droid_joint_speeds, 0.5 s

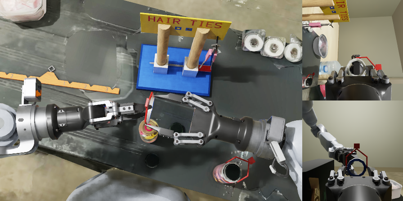R joints -49 36 -17 102 46 17 -56, 302 9 419, -1 100 0, 100 1 0, 59. L joints 76 -27 4 -116 -117 21 26, 300 23 419, 37 -93 -2, 0 -2 100, 51. Camera 165 -23 1134, 21 6 -98, 26 -97 0

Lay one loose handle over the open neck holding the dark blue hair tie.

[0.00, 0.00, 0.00, 0.00, 0.00, 0.00, 0.00, 0.20, 0.01, -0.01, 0.00, 0.00, 0.01, 0.00, 0.00, 0.88]
